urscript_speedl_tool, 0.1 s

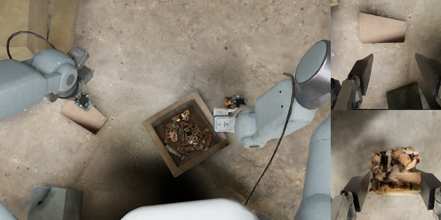R 220 1404 316, -1 92 40, -2 -40 92, 57. L -243 1236 292, 0 100 -1, 86 -1 -52, 56. Camera 1450, 0 98 21, 100 0 0

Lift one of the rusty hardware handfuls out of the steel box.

speedl(in_tool([-0.001, 0.004, 0.001, 0.00, 0.00, 0.00]), a=5) # right
rq_move(81) # right
speedl(in_tool([0.000, 0.000, 0.000, 0.00, 0.00, 0.00]), a=5) # left
rq_move(116) # left
